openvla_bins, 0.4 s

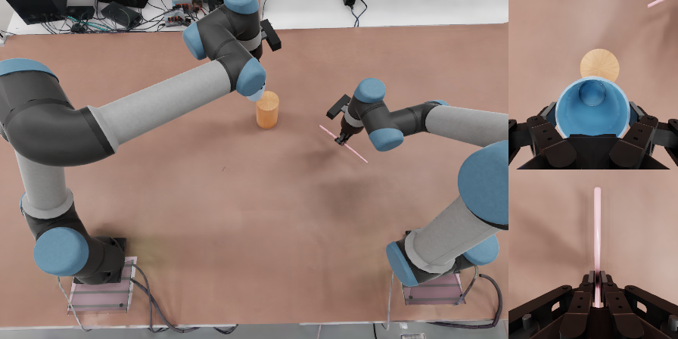R 319 -104 1086, 1 38 92, 69 -67 27, 6. L -2 -291 958, 10 35 93, 39 85 -36, 76. Camera 1033, -1 -38 -92

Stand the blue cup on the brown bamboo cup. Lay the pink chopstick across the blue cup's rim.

128 128 128 128 128 128 0 127 127 129 128 128 127 108
